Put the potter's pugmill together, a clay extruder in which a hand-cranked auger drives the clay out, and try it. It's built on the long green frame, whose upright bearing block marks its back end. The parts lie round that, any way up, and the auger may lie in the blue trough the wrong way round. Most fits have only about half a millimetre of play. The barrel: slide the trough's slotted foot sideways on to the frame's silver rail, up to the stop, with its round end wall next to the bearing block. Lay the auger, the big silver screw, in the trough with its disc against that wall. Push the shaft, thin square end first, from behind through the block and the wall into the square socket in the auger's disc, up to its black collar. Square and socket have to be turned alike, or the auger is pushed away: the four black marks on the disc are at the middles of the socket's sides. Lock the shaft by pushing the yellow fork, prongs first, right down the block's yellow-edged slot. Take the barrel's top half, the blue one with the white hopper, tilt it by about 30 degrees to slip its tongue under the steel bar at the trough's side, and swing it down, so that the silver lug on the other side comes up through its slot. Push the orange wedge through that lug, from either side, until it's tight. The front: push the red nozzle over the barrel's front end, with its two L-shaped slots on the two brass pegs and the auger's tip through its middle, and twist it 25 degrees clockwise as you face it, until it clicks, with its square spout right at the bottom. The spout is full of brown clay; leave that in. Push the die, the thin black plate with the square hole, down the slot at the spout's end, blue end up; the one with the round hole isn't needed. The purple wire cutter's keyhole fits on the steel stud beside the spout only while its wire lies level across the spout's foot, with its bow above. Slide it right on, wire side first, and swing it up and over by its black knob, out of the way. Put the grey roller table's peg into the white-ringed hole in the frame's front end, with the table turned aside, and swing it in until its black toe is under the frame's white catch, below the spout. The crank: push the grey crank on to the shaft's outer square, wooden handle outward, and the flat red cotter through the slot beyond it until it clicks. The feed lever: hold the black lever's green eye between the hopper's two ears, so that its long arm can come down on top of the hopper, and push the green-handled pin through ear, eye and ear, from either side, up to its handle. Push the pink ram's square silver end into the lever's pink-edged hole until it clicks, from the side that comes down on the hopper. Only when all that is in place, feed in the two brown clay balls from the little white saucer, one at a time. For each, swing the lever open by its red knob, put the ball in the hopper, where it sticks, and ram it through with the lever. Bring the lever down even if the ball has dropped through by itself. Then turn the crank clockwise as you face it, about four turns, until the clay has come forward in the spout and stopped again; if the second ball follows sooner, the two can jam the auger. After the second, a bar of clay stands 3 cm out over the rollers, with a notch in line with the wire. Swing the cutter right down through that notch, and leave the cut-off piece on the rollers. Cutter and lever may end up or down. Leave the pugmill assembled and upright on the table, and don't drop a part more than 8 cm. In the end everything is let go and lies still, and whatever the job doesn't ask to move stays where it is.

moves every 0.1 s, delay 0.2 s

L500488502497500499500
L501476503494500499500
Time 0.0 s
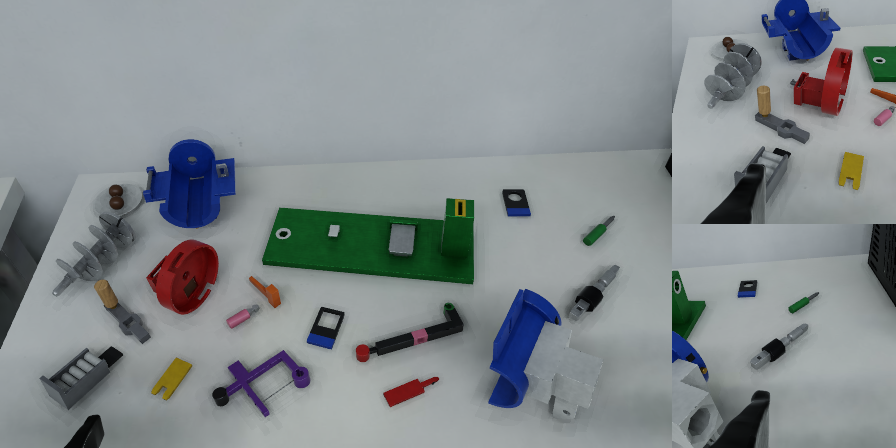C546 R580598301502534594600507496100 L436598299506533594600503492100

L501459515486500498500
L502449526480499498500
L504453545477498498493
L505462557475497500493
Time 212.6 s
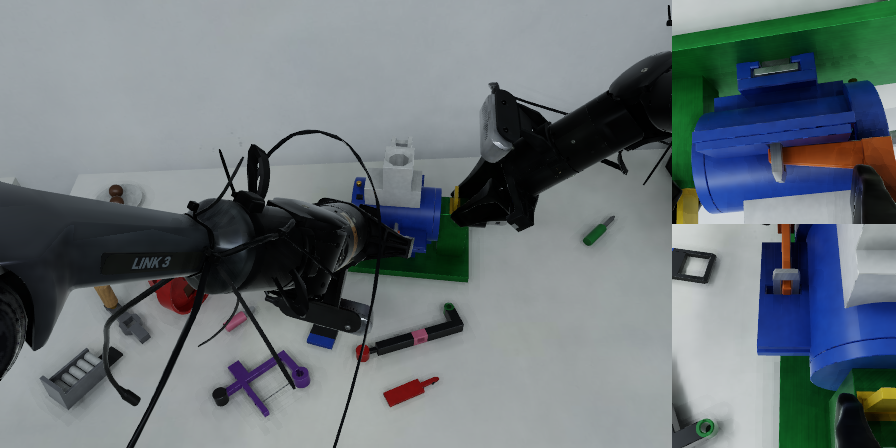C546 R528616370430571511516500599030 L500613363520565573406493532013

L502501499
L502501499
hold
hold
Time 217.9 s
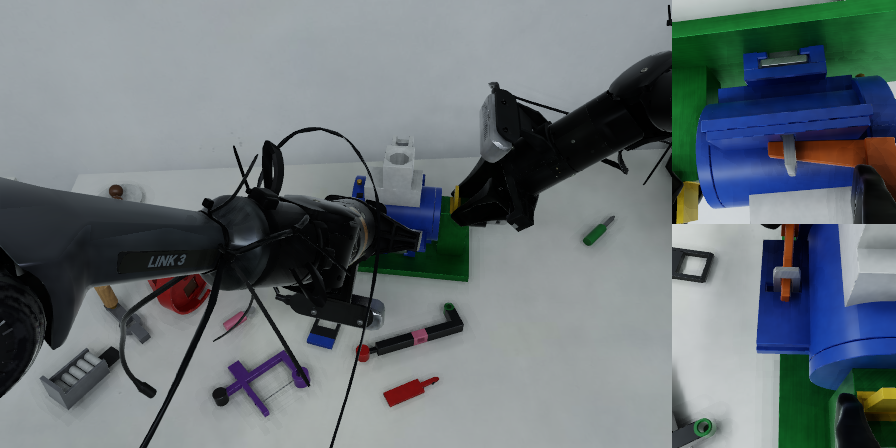C546 R528616370430571511516500599030 L502613364519565574404494529012

L505503495499504501490
L504503495499504502490
L505503495499504502490
L504502495499504501490
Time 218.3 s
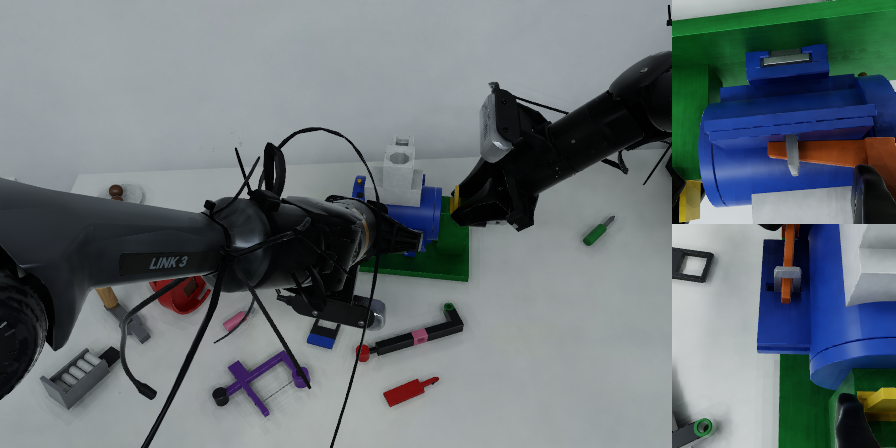C546 R528616370430571511516500599030 L502613363519565574404494529012

L504502495499504501490
L504503496499504501490
L504502496500503501490
L504502496500503501490
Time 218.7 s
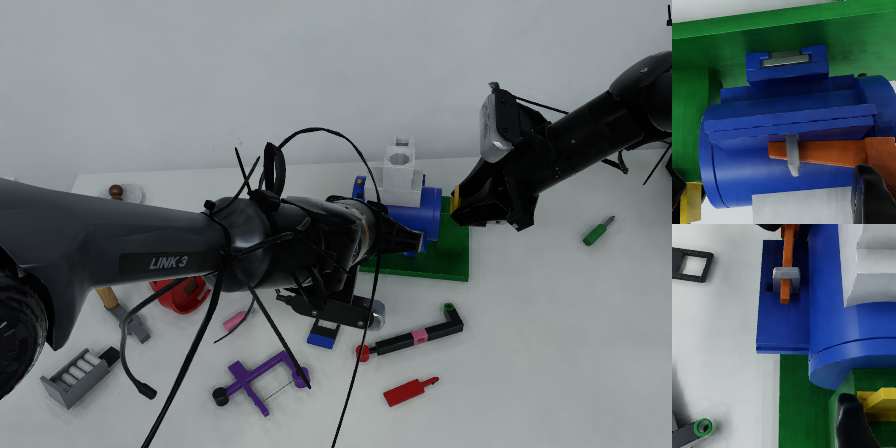C546 R528616370430571511516500599030 L502613363519565574405494529012

L504502496
L503502496
L503502496
L503502497
L503502497
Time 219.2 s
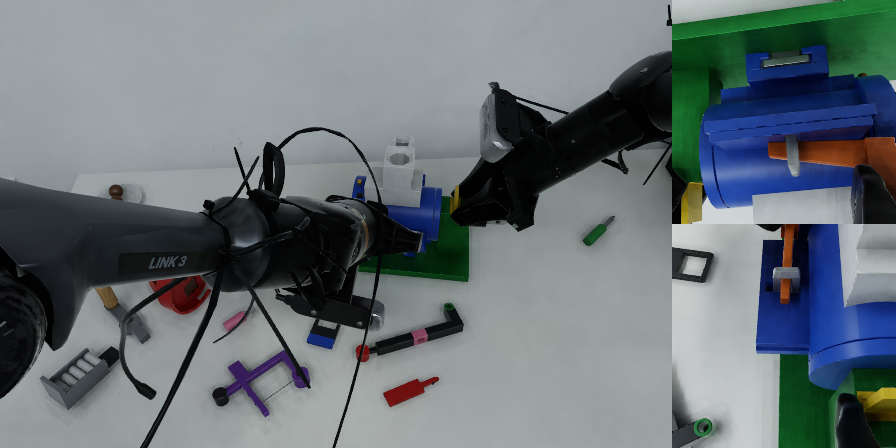C546 R528616370430571511516500599030 L502613363519565574405494530012

L503502497
L503502497
L502502497
L502502497
L502502497
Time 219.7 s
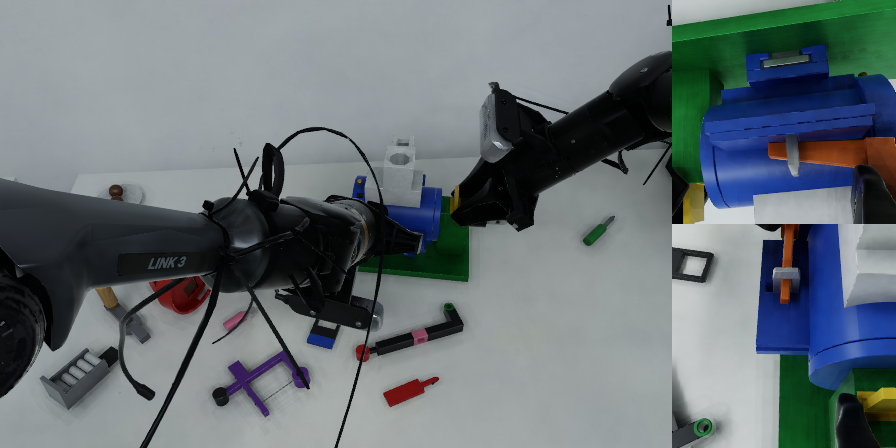C546 R528616370430571511516500599030 L502613363519564574405493531012

L502502498
L502502498
L502502498
L502502498
L502501498
L502501498
L502501498
L502501498
L505502498
L509502497
L509501497
L511502496
L514502497
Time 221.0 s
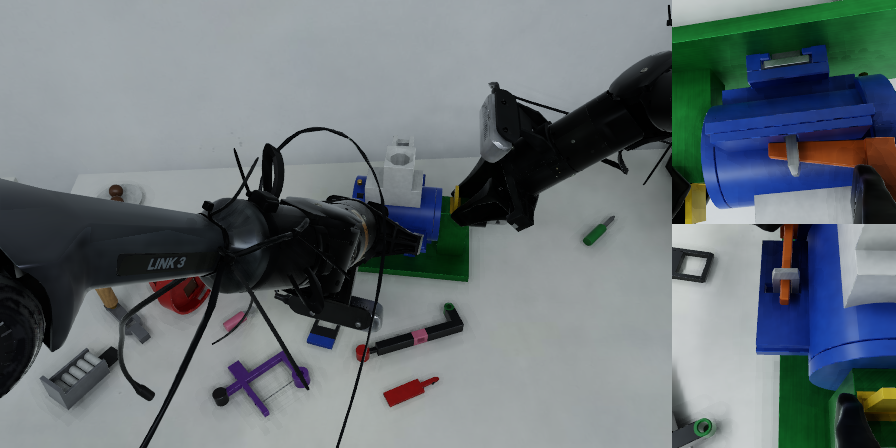C546 R528616370430571511516500599030 L502613363519564574405493531012

L514502497
L516502496
L517502496498500497490
L517503496498500497490
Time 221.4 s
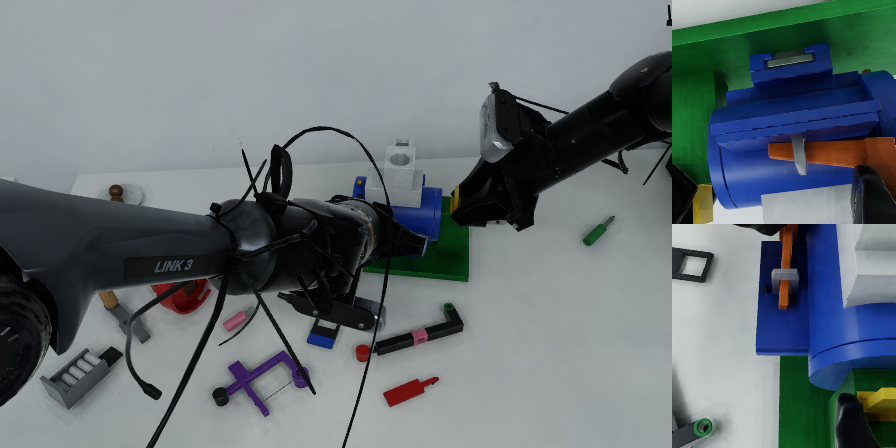C546 R528616370430571511516500599030 L503613363518564574406490532012

L517503496498500497490
L516503497498500496490
L516503497499500496490
L516503497499501496490
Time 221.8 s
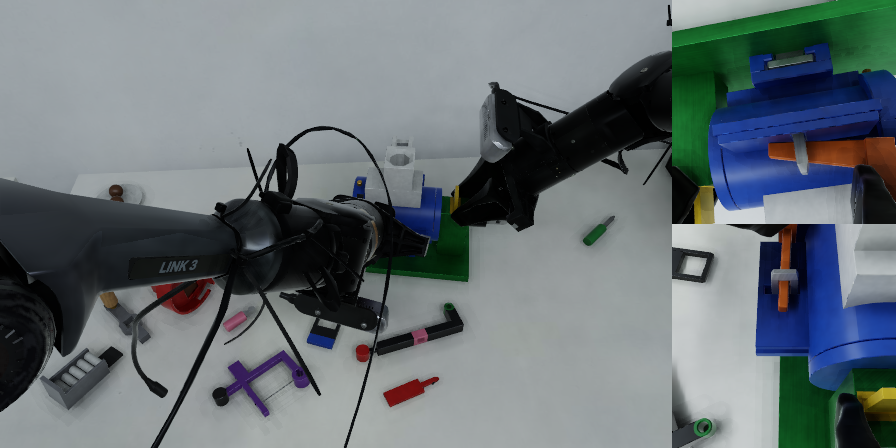C546 R528616370430571511516500599030 L503613363517565574406489531012

L516503496498500496490
L516503496498501496490
L516503497499501496490
L516503497499501496490
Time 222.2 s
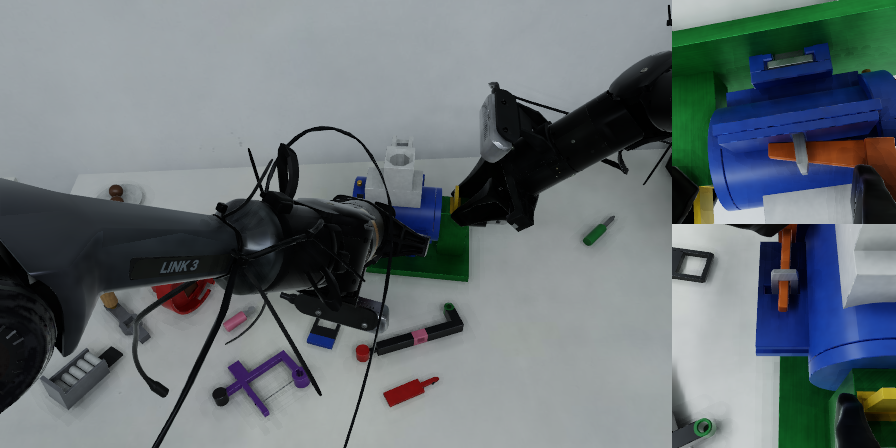C546 R528616370430571511516500599030 L503613363517565574406489531012

L516503497499501496490
L516503496498501495490
L516503496498501495490
L516503497499501496490
L516503497499501496490
L505503498498501495490
L496502500498501495490
L491503501498501496490
L494504501500500496490
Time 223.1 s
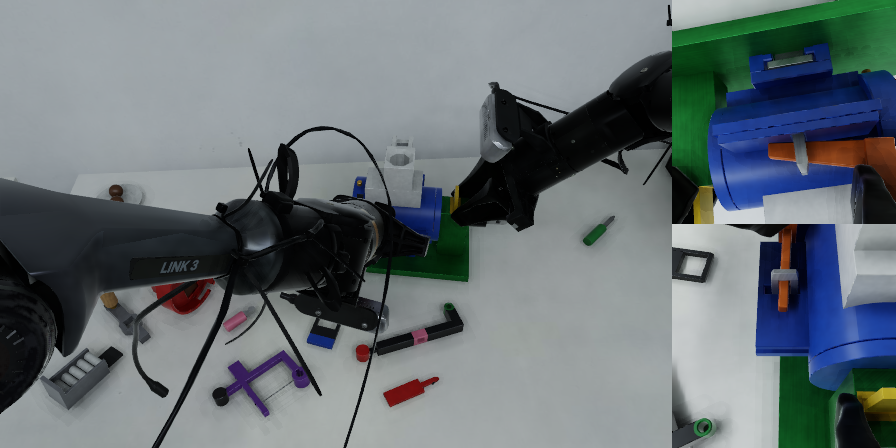C546 R528616370430571511516500599030 L503613363518565574406490531012

L496505500502498497490
L497503501500496497490
L498502503497496498490
L498500502495496499490
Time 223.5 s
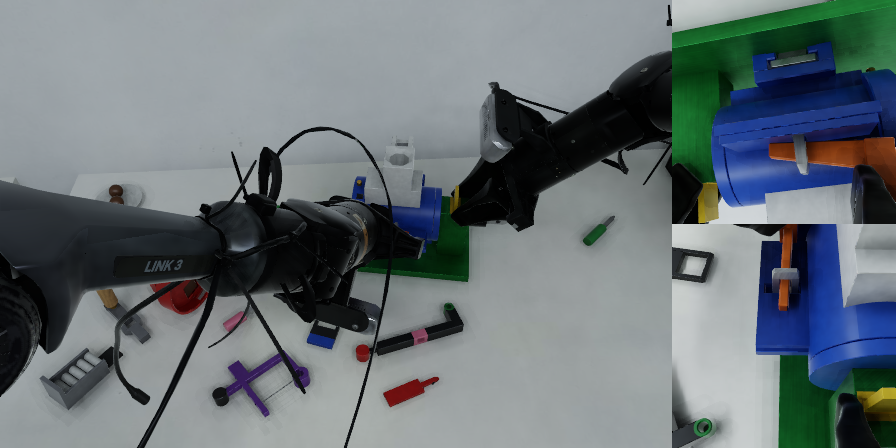C546 R528616370430571511516500599030 L503613363522563574407491535012

L499499502494496499490
L499500500497496498490
L499500499500496497490
L499502497502496497490
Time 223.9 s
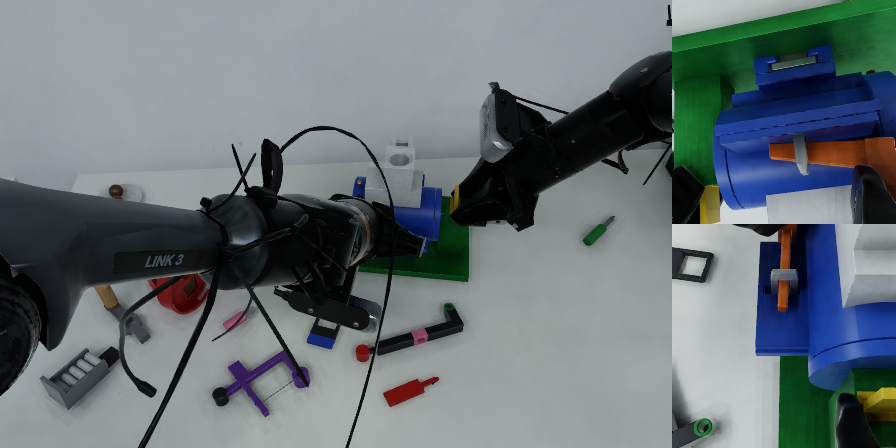C546 R528616370430571511516500599030 L503613363521566572407491535012

L500503496503496497490
L500503498501496497490
L501504499498496498490
L502504501496496499490
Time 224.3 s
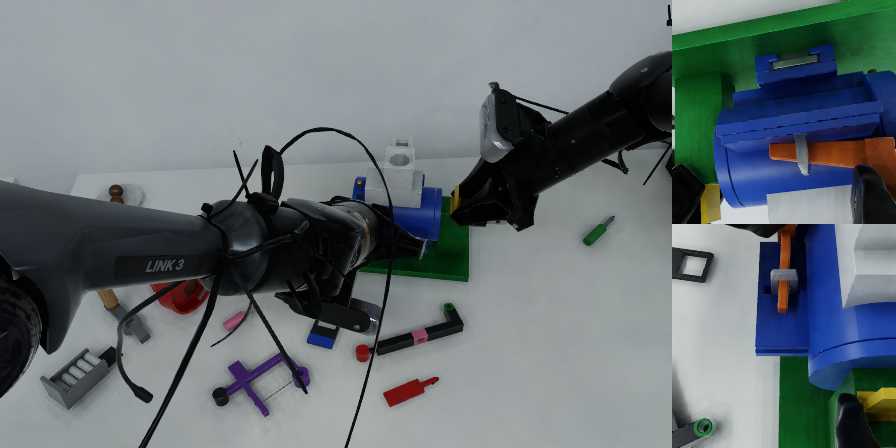C546 R528616370430571511516500599030 L503613362522564574407491535012

L504503502495496499490
L504503501497497498490
L505502501499497497490
L506502500500497497490
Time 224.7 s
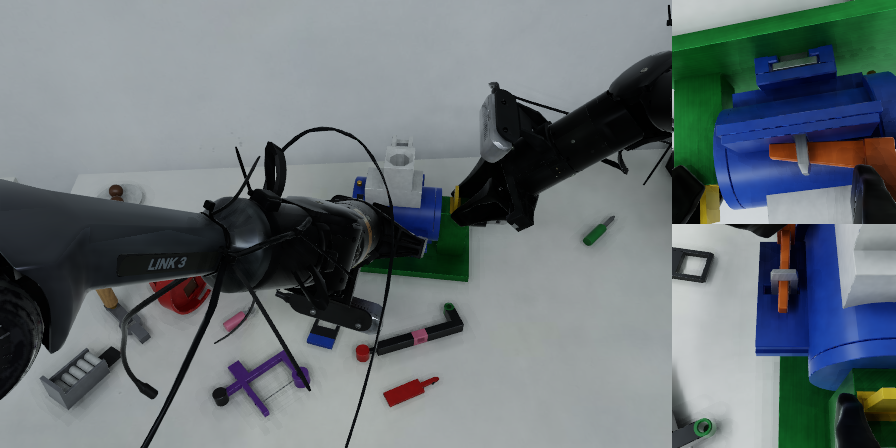C546 R528616370430571511516500599030 L503613362520565573407491534012

L506502499500497497490
L506502499500497497490
L506502500499497497490
L506502500499497497490
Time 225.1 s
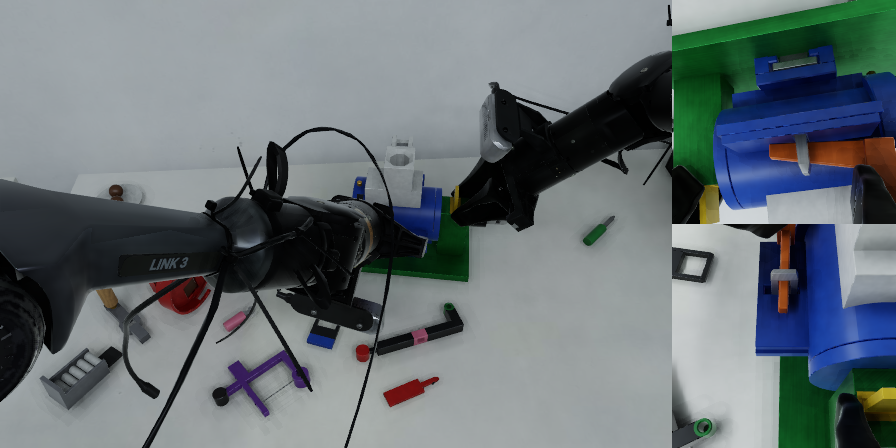C546 R528616370430571511516500599030 L503613362520565573406491534012

L506502500499498497490
L506502500499498498490
L506502500499498497490
L506502500499498497490
L506502500499498497490
L506502500499498497490
L506502500499498497490
L506502500499498497490
L506502500499498497490
L506502500499498497490
L503502500499498497490
L500502501499498497490
L498502501499498497490
L495502501499497497490
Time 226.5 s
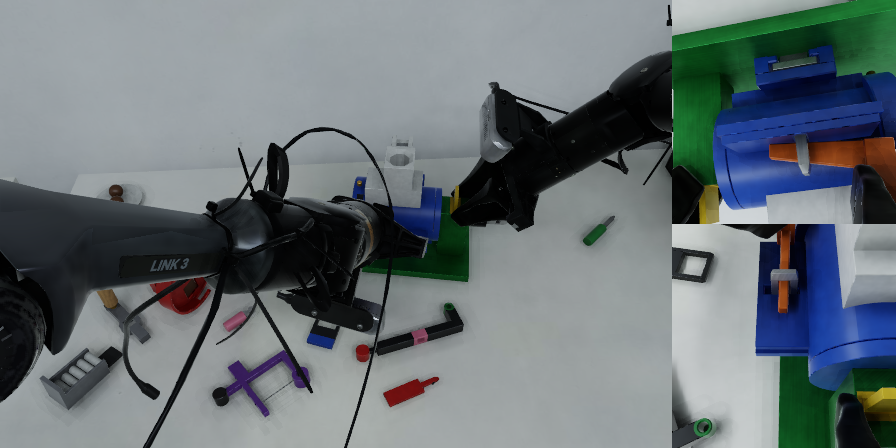C546 R528616370430571511516500599030 L503613362520565573406491534012

L493502502499497497490
L490502502499497498490
L490502502499496498490
L491502502499496498490
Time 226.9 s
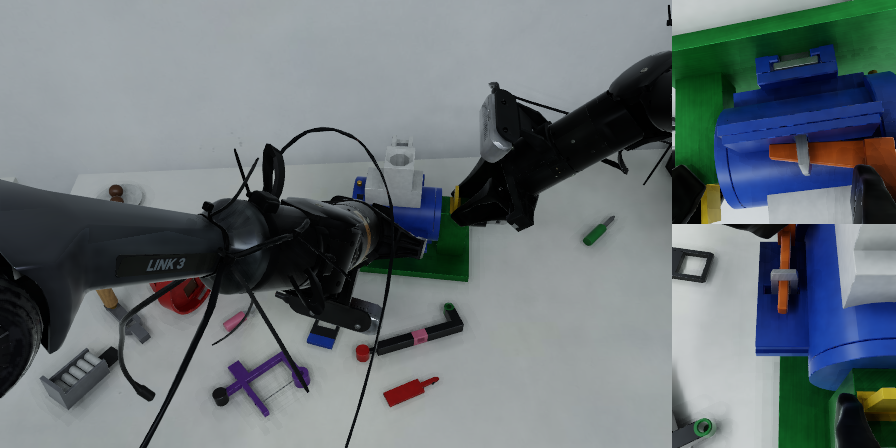C546 R528616370430571511516500599030 L503613362522565573407491535012

L491502502499495498490
L491501502499495498490
L490501502498494498490
L491501502498494498490
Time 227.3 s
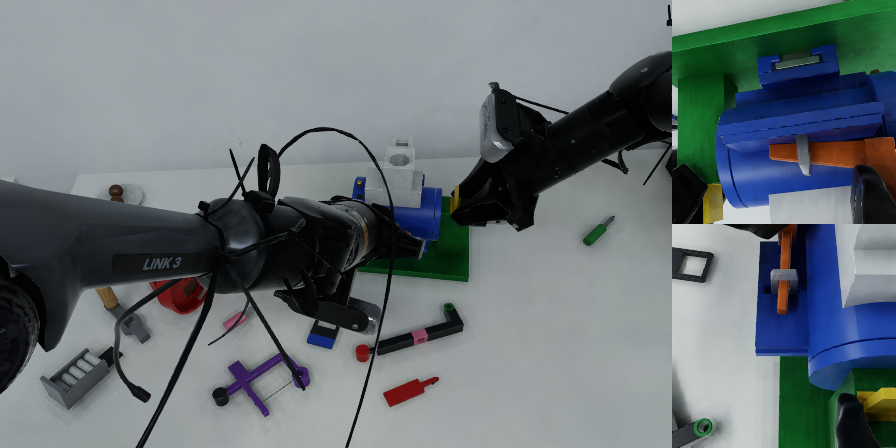C546 R528616370430571511516500599030 L503613363523564573407492536012

L491501502499495499490
L491501502499495499490
L491501502499495499490
L491501502499494498490
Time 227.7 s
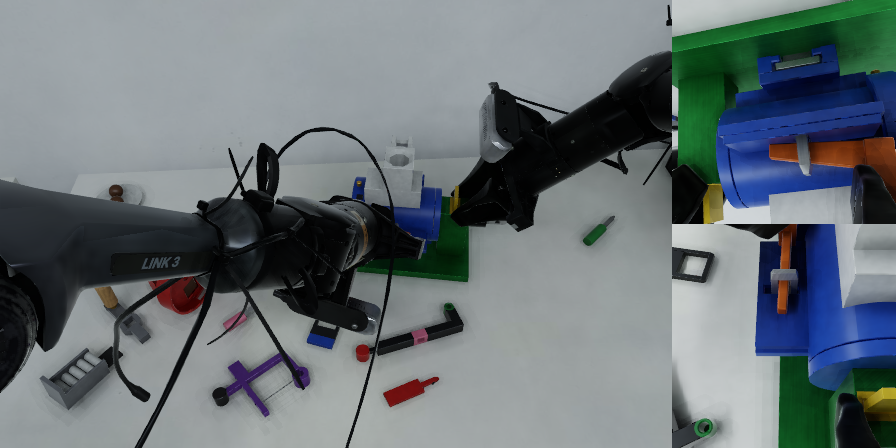C546 R528616370430571511516500599030 L503613362523565573407492537012

L491501502499495499490
L491502502499495499490
L491501502499495499490
L493502501499495497490
L495502501498495496490
L496503500497494495490
L497503500497495495490
L499503499497495495490
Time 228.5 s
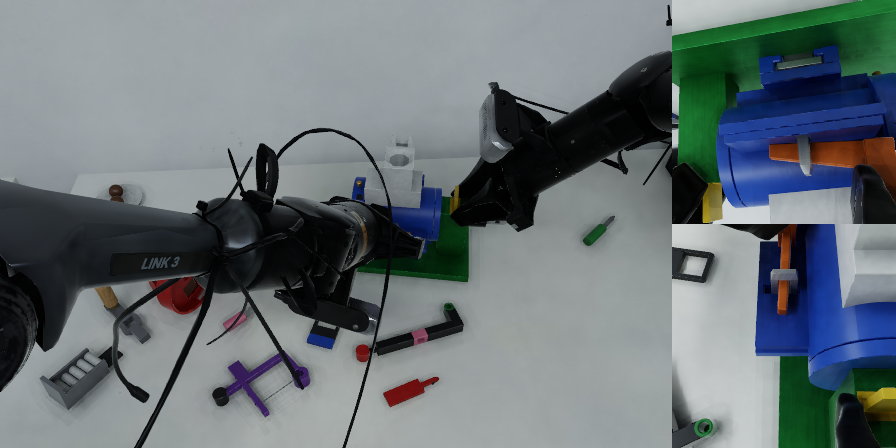C546 R528616370430571511516500599030 L503613362523565573407493536012

L500503499497495494490
L502503499497495495490
L503502499498495496490
L505502499498496497490
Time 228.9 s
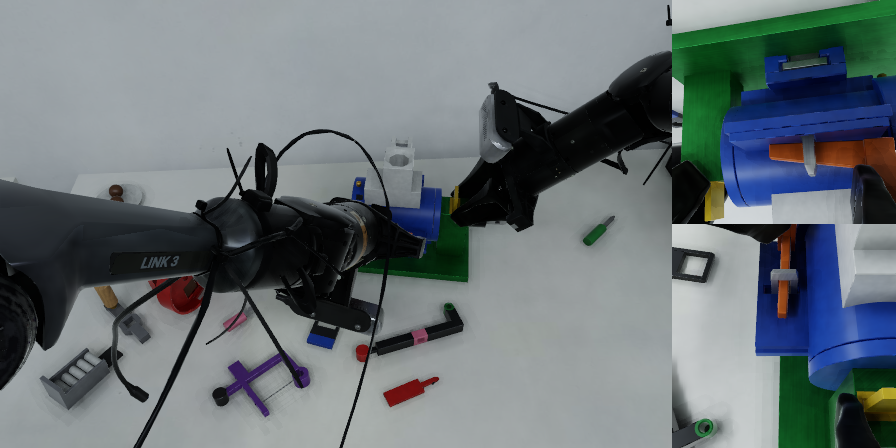C546 R528616370430571511516500599030 L504613362524565572407496535012

L507502498498496497490
L507502498499496498490
L509502498499496498490
L508501499499497498490
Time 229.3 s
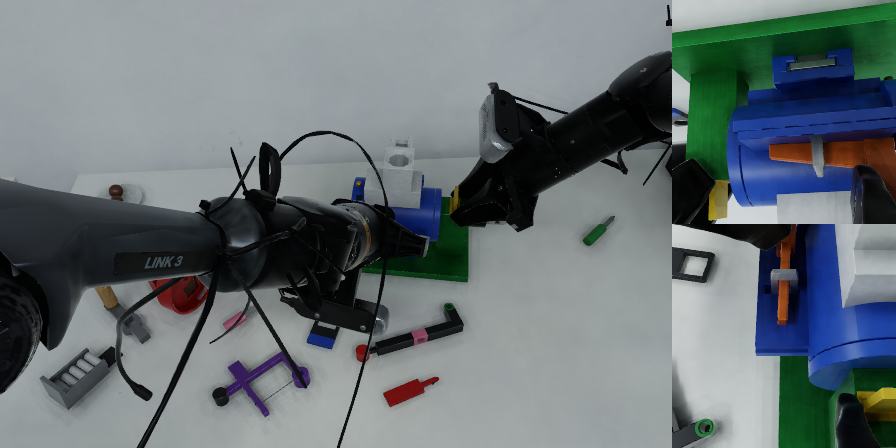C546 R528616370430571511516500599030 L505614362524566571406498534013

L508501499499498498490
L508501499
L508502499
L508501499
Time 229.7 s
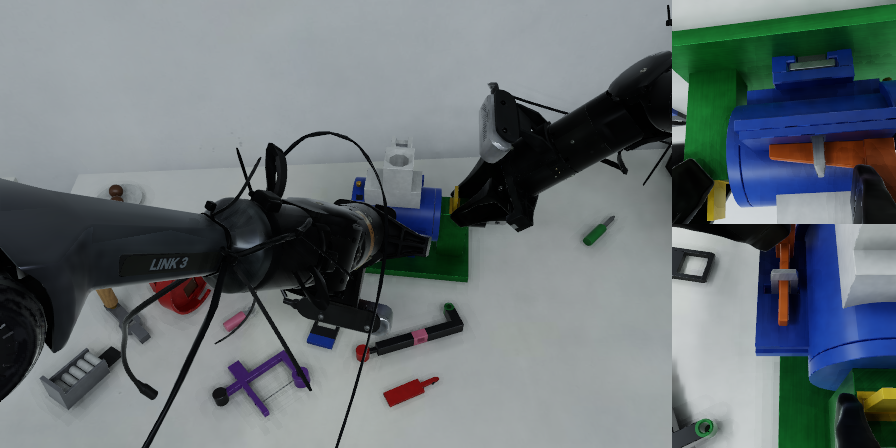C546 R528616370430571511516500599030 L505614362523566572405498532013

L508501499
L508502499
L508501499
L508501499
L508501499
L508501499
L508501499
L508501499
L511502498
L514502498
L516502498
L516502498
L516502498
L516501498500501497490
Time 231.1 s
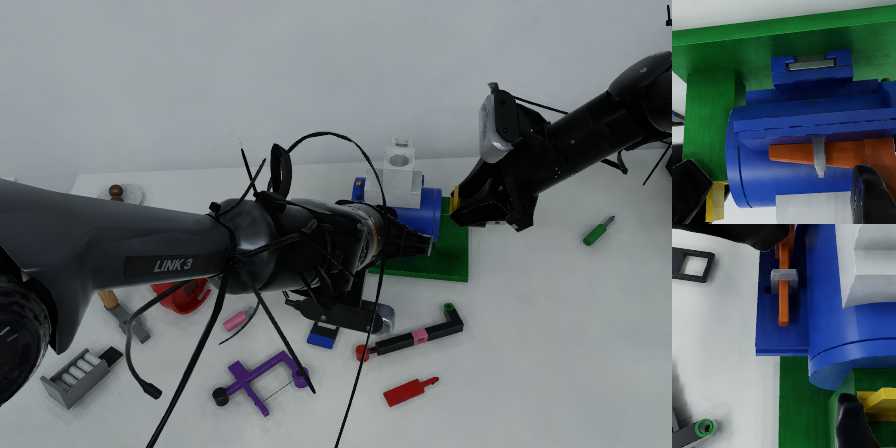C546 R528616370430571511516500599030 L505614362521566572405497531012

L515502498500501497490
L515502498499501497490
L515502498499501497490
L515502498
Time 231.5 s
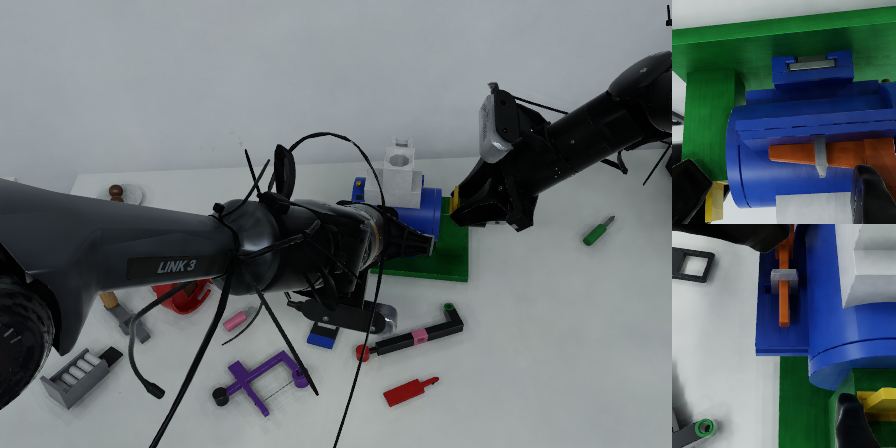C546 R528616370430571511516500599030 L505614362521566572405497530012

L515501498
L515501498
L515501498
L515501498
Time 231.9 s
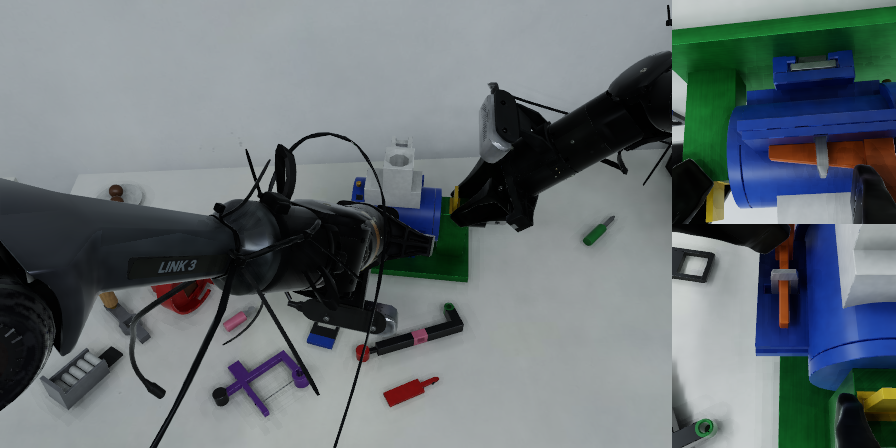C546 R528616370430571511516500599030 L505614362521566572405497530012

L515501498
L515501498
L515501498
L506501500
L500501501
L499501501500501497490
L500500501501501498490
L501499501503499498490
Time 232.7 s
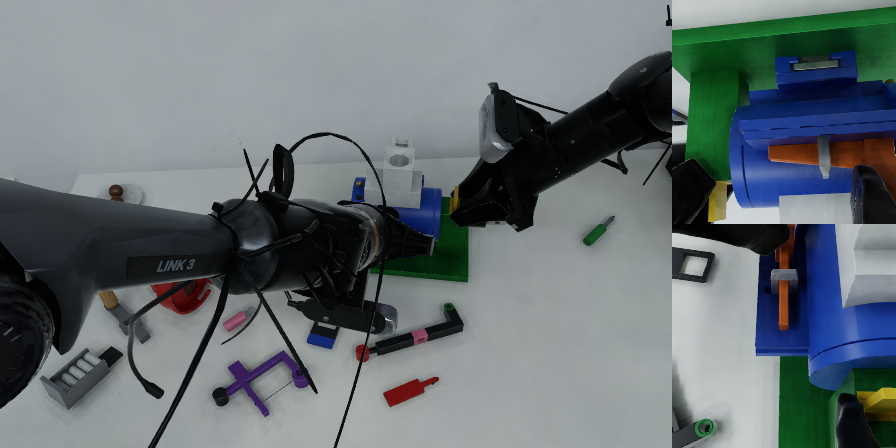C546 R528616370430571511516500599030 L505614362522566572405498531012

L501499499501498498490
L501499498498498498490
L502500498496498499490
L502501498495498500490
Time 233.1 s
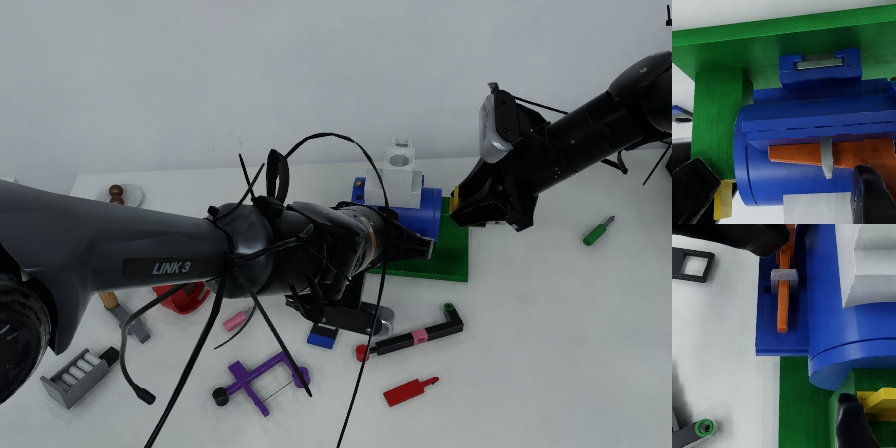C546 R528616370430571511516500599030 L505614362524565572406498533012

L503502498498498499490
L504503498501498499490
L505503499503498498490
L505503501504498498490
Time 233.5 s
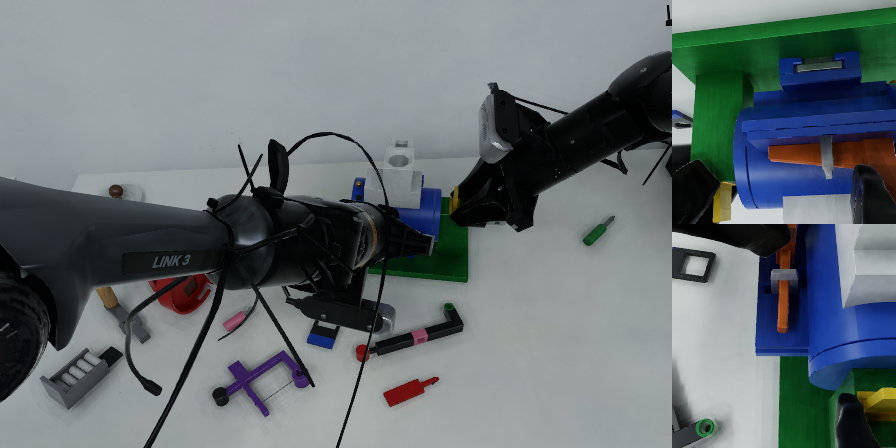C546 R528616370430571511516500599030 L505614362523567571406499533012

L506502502501498498490
L507500503498499498490
L508499502496499499490
L509499501495499499490
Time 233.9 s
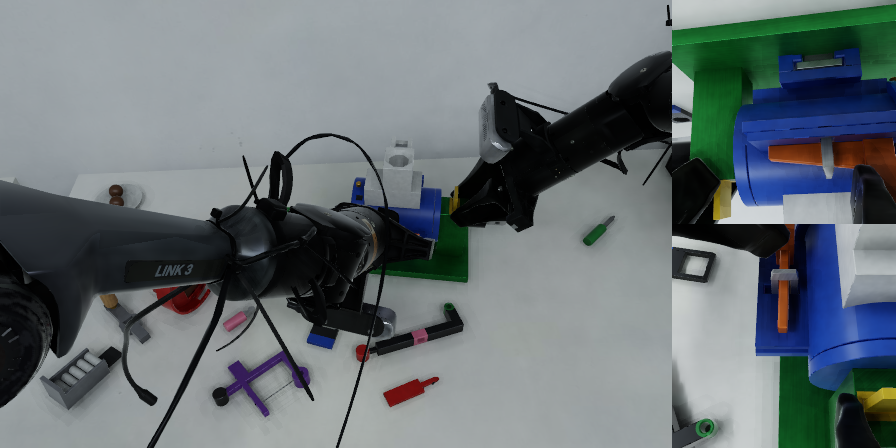C546 R528616370430571511516500599030 L505614361523565573405498532012

L509500500498500499490
L510500498501500498490
L511501498502499497490
L512501498
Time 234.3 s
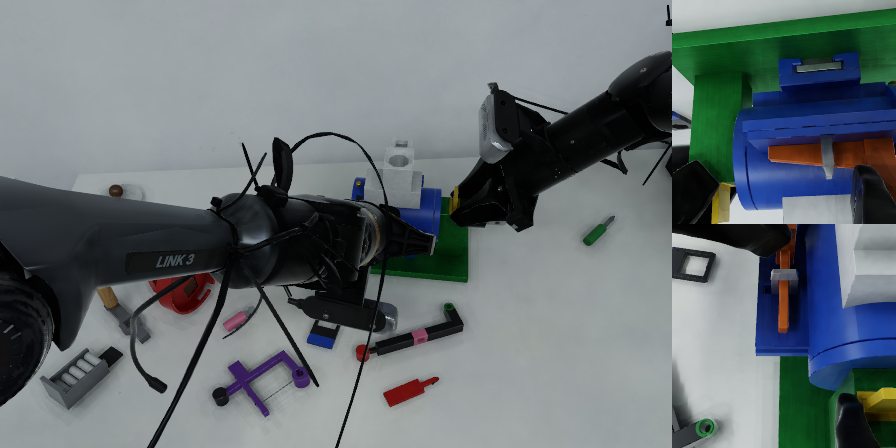C546 R528616370430571511516500599030 L505614362522567570405498531012

L512501499
L511501499
L511501499
L511501499
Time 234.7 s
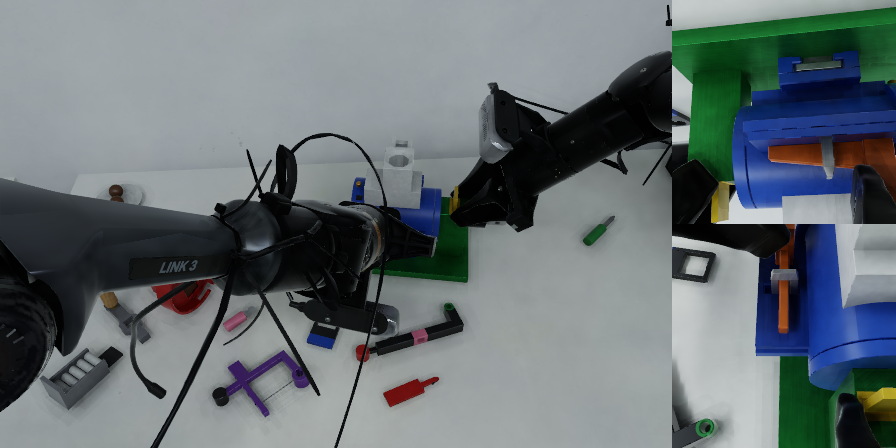C546 R528616370430571511516500599030 L505614361521566572405498530012

L511501499
L512501499
L511501499
L511501499
L511501499
L511501499
L511501499
L511501499
L511501499
R500500501500501500516 L508501499500501499490
R500500501500501500516 L504501499
R504496500500500500514 L504501499500501500514
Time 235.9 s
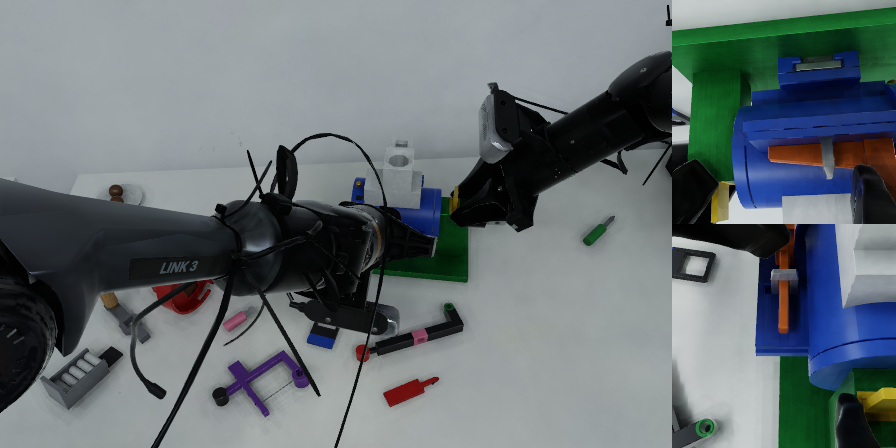C546 R528616370430571511516500599030 L505614361521566572405498530012

R514489501 L504501499500501499513
R520482501 L503498496500501499510
R523479500 L498493498500497498500
R524477499 L498489498500496497500
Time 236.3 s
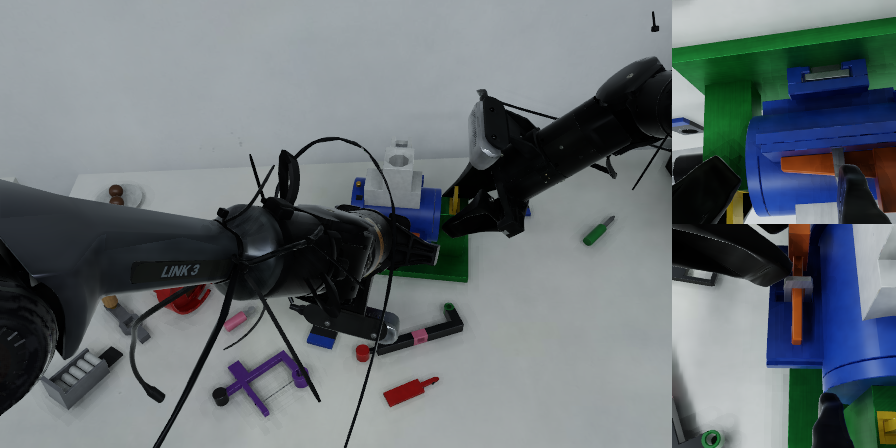C546 R526618368430571509514501599044 L507615360523567571406496534025

R520481499 L486484509502491498500
R516486499 L474480517503487498500
R512490499 L471478518504486498500
R512491499 L470478517504486499500
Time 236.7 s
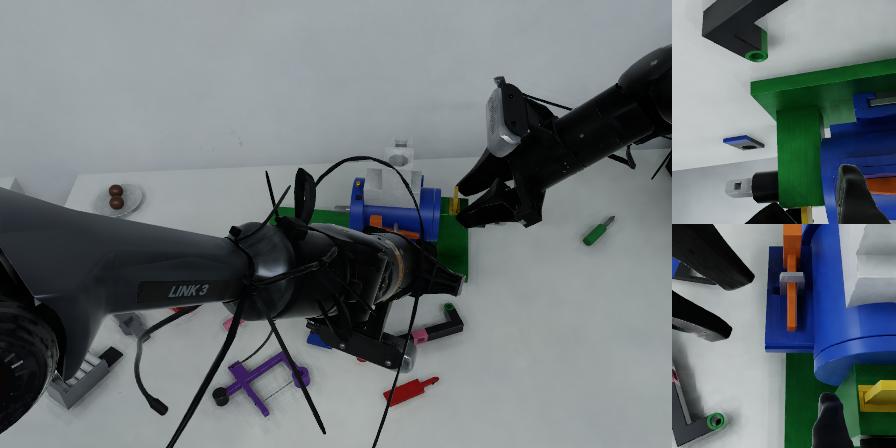C546 R529614369430570510515501599044 L514617352532569565411499545025

R512491499 L471478517504485499500
R511491499 L472478517504485499500
R509493499 L471478516503485499500
R506497499 L470480519503485499500
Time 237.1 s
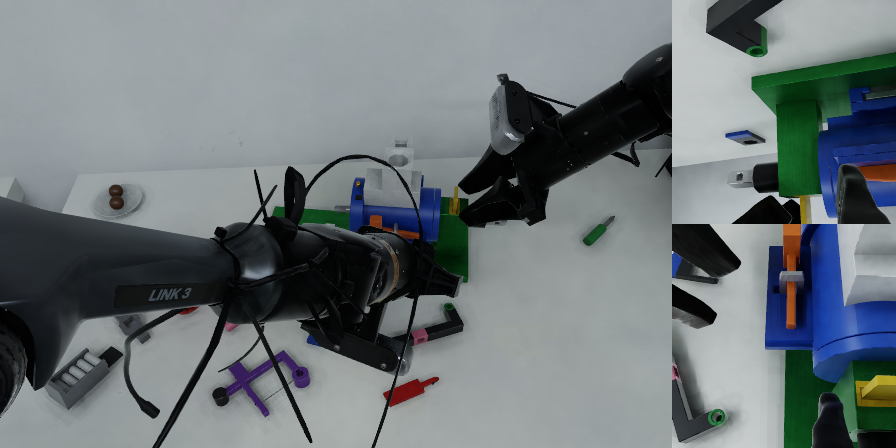C546 R530613369430571510515500599044 L513615351532569565411499545025

R503500499 L470482521504485499500
L471484522504485499500
L472485523504485499500
L472484524504485499500
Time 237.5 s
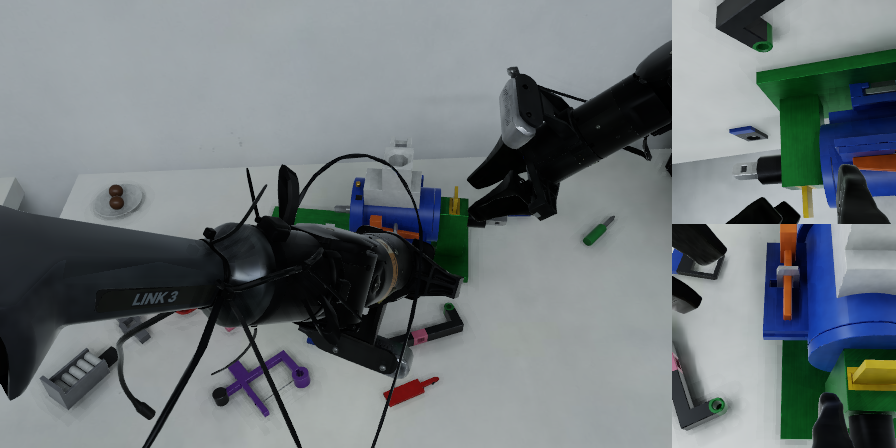C546 R532611369430571511515500599044 L513614349533569565411500545025

L473483524504485499500
L476485521504487500500
L481488517503490501500
L489492511502493500500
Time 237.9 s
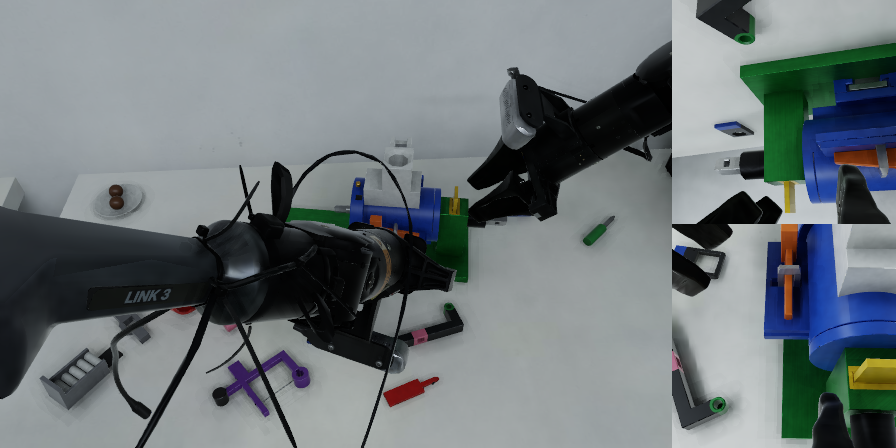C546 R532611368430571511515500599044 L510612351529568567409500540025

L494496505501496500500
L498500501
hold
hold
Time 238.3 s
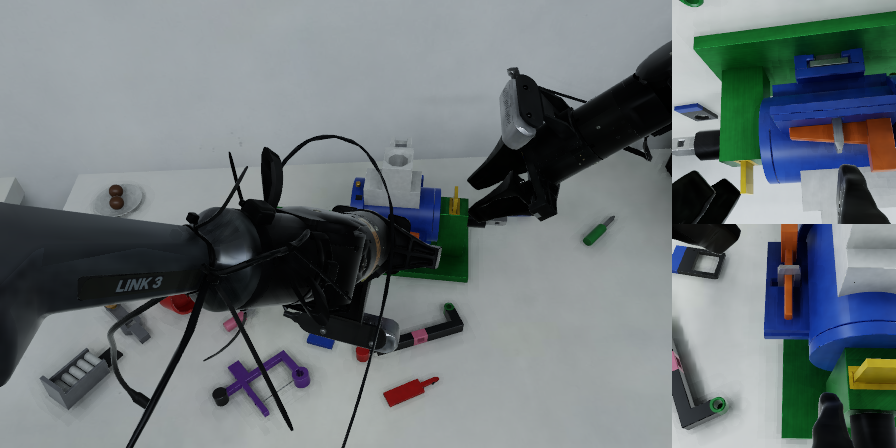C546 R532611368430571511515500599044 L506610355524566571406498534025

hold
L494501497497495496500
L486502494494489492500
L471499495491478486500
L456499496488469482500
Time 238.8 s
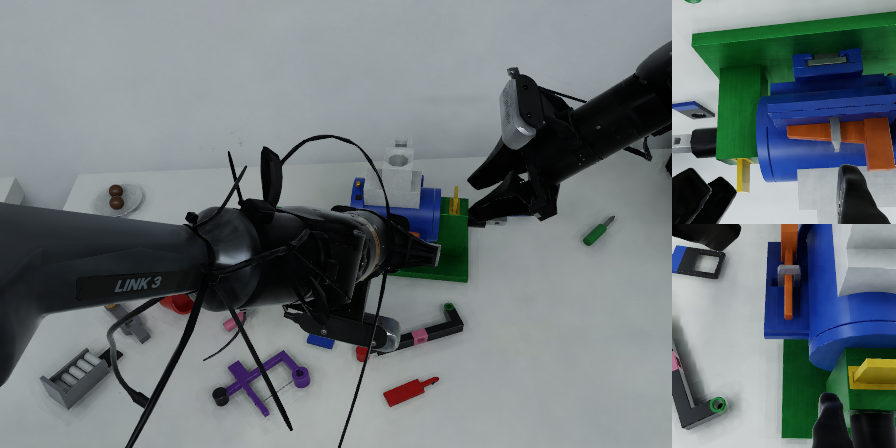C546 R532611368430571511515500599044 L506609355524567571405501531025

L448498499487462480500
L445497499487460479500
L446498497487459478500
L448499495487459478500
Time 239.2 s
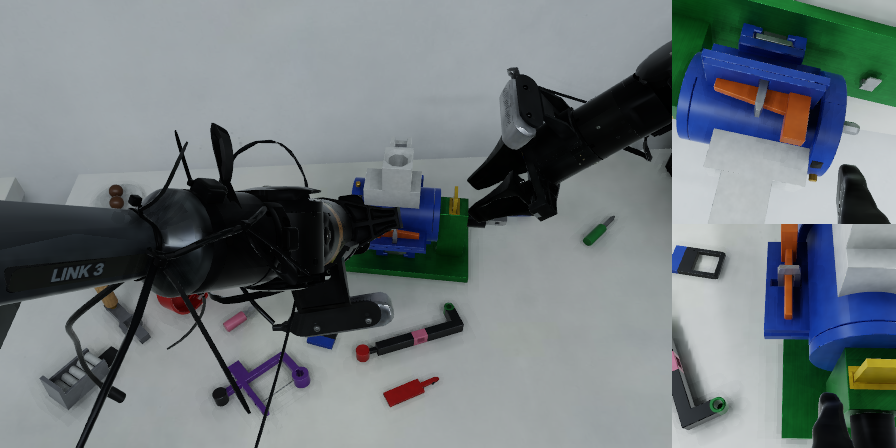C546 R532611368430571511515500599044 L493606355513570570403522496025

L451502492487460477500
L454503490487460477500
L459503489487460476510
L462505487487460476510
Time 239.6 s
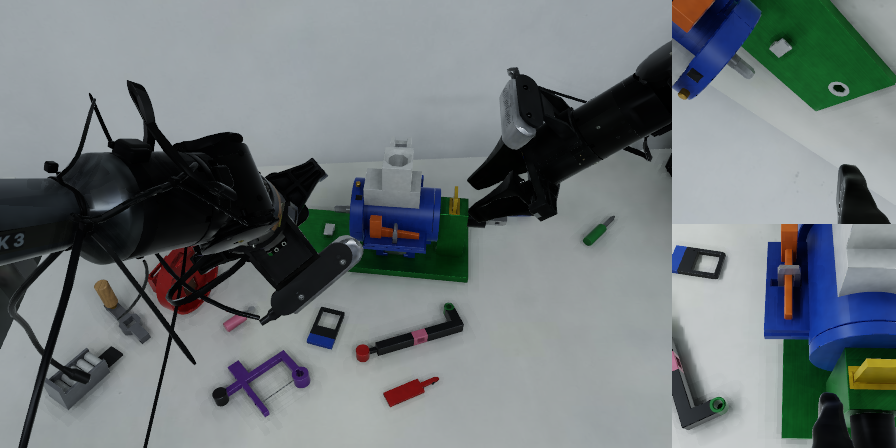C546 R532611368430571511515500599044 L476604355500577564424541450025

L468504486488461475513
L472503486488461474509
L478503486489461474513
L481504486488461474509
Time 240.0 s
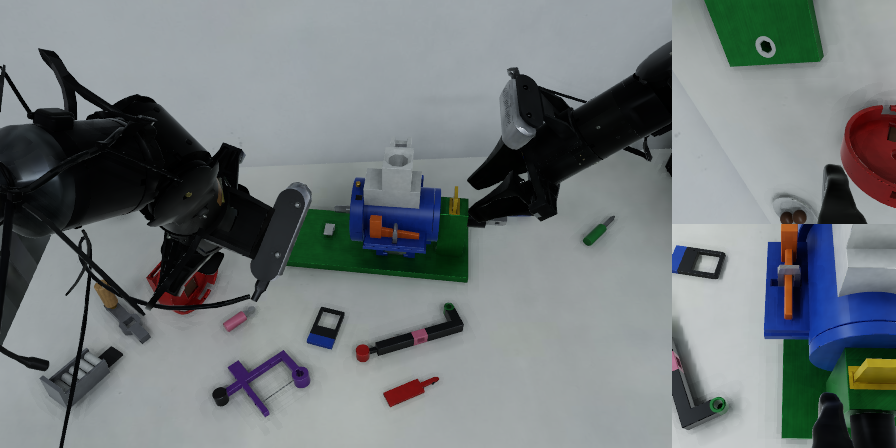C546 R532611368430571511515500599044 L462605351494586551466546418039

L485503487489461473512
L487503488489461473508
L490503490489461473513
L492504490488462473510
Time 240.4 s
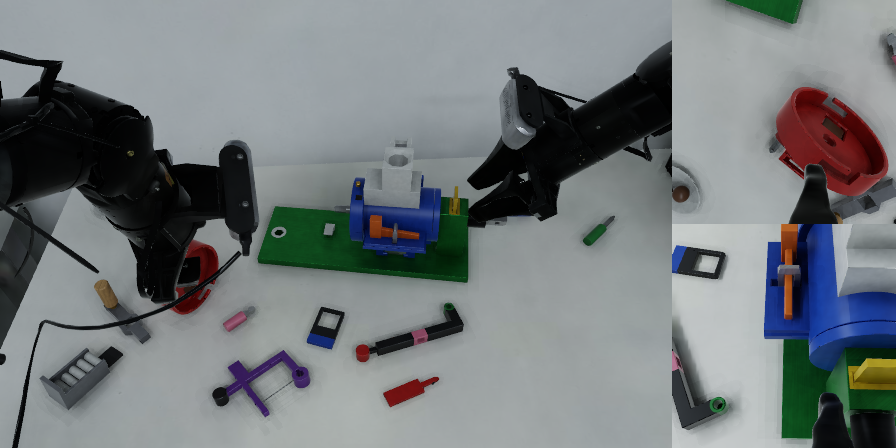C546 R532611368430571511515500599044 L455606346500592538518538409055

L494504492488462473513
L495504493488462473509
L496505494488461473512
L496507494488461473509
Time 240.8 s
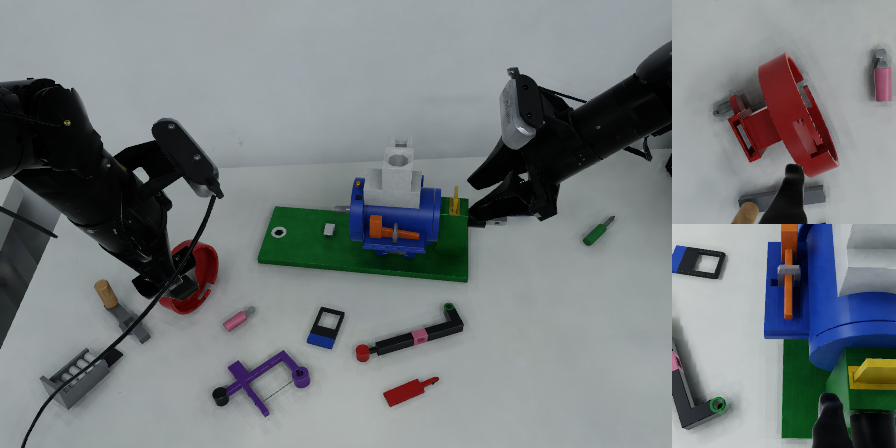C546 R532611368430571511515500599044 L452607343513595529563515424071

L496508496487462473512
L496508498487462473509
L496508500487463474512
L496511500486464475509
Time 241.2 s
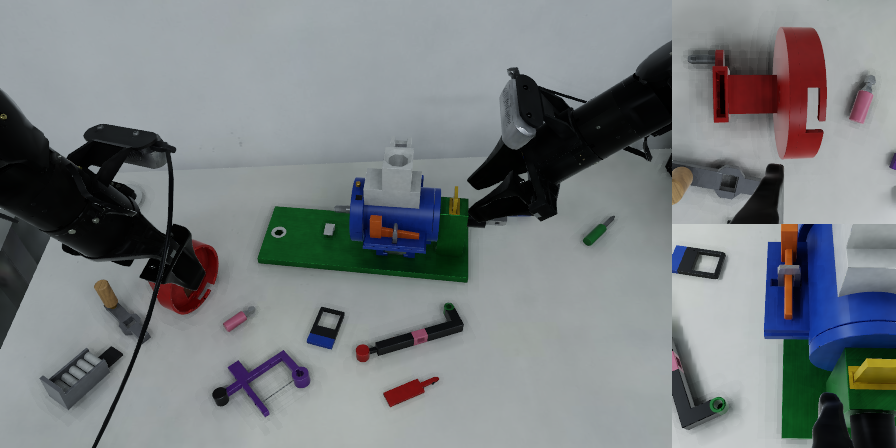C546 R532611368430571511515500599044 L450607342528592528590485458086

L495512502485466476507
L494512503485466476500
L494513503485466477500
L493514504486466477500
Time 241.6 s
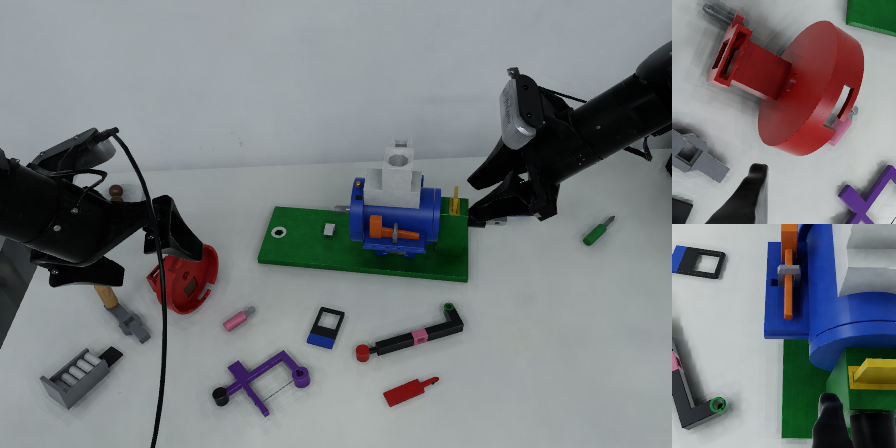C546 R532611368430571511515500599044 L448608344540586531591458499098

L492516506485466477500
L490518508485465477500
L491520510486468479500
L492522510487471481500
